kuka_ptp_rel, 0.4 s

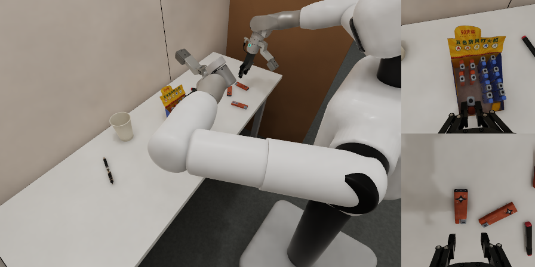R joints 105 46 -122 -59 -51 -58 17, 548 -389 89, 21 3 -98, 3 100 4, 39. L joints -97 27 99 -96 -136 11 63, 552 33 185, 64 -10 -76, -10 -99 5, 12. Camera 64 535 750, 44 -51 -74, -77 -64 -1

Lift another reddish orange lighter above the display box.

R: PTP_REL {A1 -0.20, A2 -4.47, A3 -5.05, A4 5.42, A5 4.36, A6 -0.75, A7 -0.60}
R: GRIP(40.1)
L: PTP_REL {A1 1.85, A2 -1.96, A3 -0.35, A4 0.78, A5 2.33, A6 -3.19, A7 4.59}
L: GRIP(0.0)
